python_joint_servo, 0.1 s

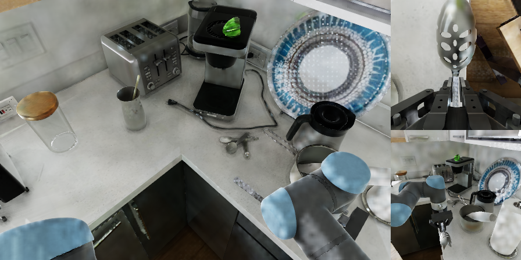R joints -198 -89 110 -113 -94 71, 493 -41 90, 0 -8 -100, -100 -1 0, 10. Camera 141 6 760, 45 46 -77, 71 -70 0
arm.servo_j([-3.459, -1.549, 1.926, -1.978, -1.646, 1.239])
arm.gripper.move(0.010)

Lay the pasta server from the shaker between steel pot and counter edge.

arm.servo_j([-3.474, -1.553, 1.933, -1.971, -1.632, 1.234])
arm.gripper.move(0.000)
